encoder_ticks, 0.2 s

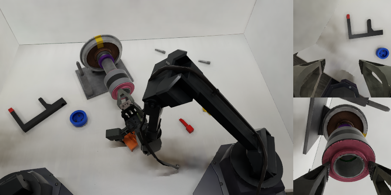R joints 65 47 42 48 -90 -109, 307 17 112, 95 30 0, -9 28 96, 57. L joints 30 -27 36 0 70 0, 220 413 274, 14 8 -99, 48 -88 -1, 67. Camera -119 -3 715, 56 -8 -83, -15 -99 -1
2788,2580,2529,2592,1029,805,57,2388,1746,2462,2044,2848,2046,67

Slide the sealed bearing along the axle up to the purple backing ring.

2762,2585,2502,2563,1040,789,16,2388,1746,2462,2044,2848,2046,68
